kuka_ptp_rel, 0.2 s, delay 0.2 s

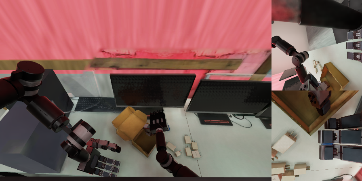R joints 104 -101 -88 -36 46 -39 -76, 462 -144 24, -24 -29 -93, -78 63 0, 0, tips -114 -75 122, -91 -88 115, -56 -89 103, -34 -107 97. L joints -157 -76 34 103 -54 -68 -22, 247 99 156, -12 -99 1, -54 6 -84, 114, tips -111 42 144, -161 175 129, -136 197 129, -109 215 122. Torso joints 100. Base. Camera 43 -1 883, 69 1 -73, 0 -100 0

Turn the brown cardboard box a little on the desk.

R: PTP_REL {A1 -0.41, A2 2.85, A3 -2.69, A4 -2.81, A5 -0.47, A6 6.27, A7 1.66}
